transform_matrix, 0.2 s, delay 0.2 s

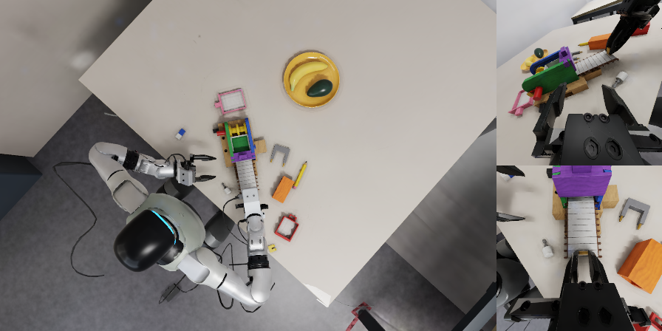R 242 -93 44, 41 59 -69, 81 -58 -1, 16. L 210 49 64, 72 -65 -26, -69 -60 -40, 61. Camera 266 -65 1327, 3 3 -100, 71 -70 0
right matrix: 0.410 0.814 0.412 0.242 0.561 -0.581 0.590 -0.093 0.719 -0.010 -0.695 0.044; gripper: 0.016
left matrix: -0.099 -0.691 0.716 0.210 -0.468 -0.602 -0.647 0.049 0.878 -0.399 -0.264 0.064; gripper: 0.061

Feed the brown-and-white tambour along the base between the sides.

right matrix: 0.409 0.813 0.415 0.251 0.562 -0.582 0.588 -0.083 0.719 -0.008 -0.695 0.045; gripper: 0.000
left matrix: -0.098 -0.691 0.716 0.210 -0.466 -0.604 -0.647 0.049 0.879 -0.397 -0.263 0.065; gripper: 0.060
